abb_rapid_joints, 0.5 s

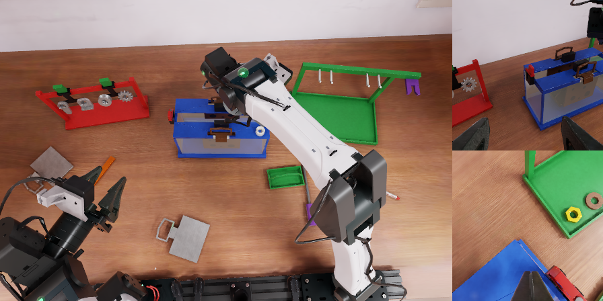R joints 34 124 117 -74 35 74, 428 -79 171, 41 -40 -82, -69 -72 1, 0. L joints 39 32 28 -24 64 27, 232 251 249, 88 -43 -20, -44 -90 -1, 50. Camera 72 27 797, 35 -1 -94, -4 -100 0
T_ROB_R: MoveAbsJ [33.6,123.7,116.5,-74.0,34.7,74.4], vmax, fine, tool0;
T_ROB_R: g_MoveTo 0.0;
T_ROB_L: MoveAbsJ [39.4,32.2,28.4,-24.4,63.9,26.9], vmax, fine, tool0;
T_ROB_L: g_MoveTo 49.9;

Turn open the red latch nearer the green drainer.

T_ROB_R: MoveAbsJ [30.5,115.8,104.1,-66.1,34.0,69.5], vmax, fine, tool0;
T_ROB_L: g_MoveTo 49.7;
